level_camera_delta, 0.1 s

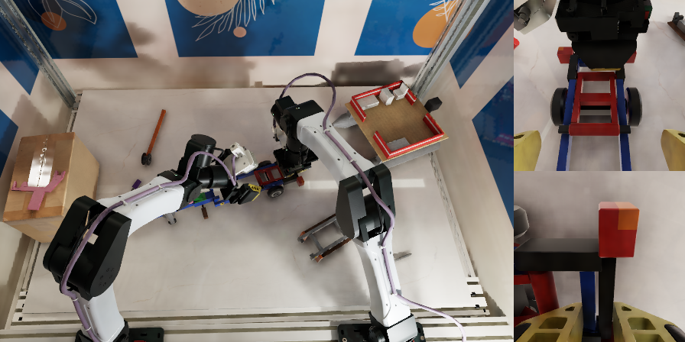R 104 859 465, 1 100 -2, 94 0 35, 18. L -12 809 426, 78 54 31, 37 0 -93, 79. Camera 905, 0 88 48, 100 0 0

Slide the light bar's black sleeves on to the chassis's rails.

R495501498500500501482 L500500500500500500501
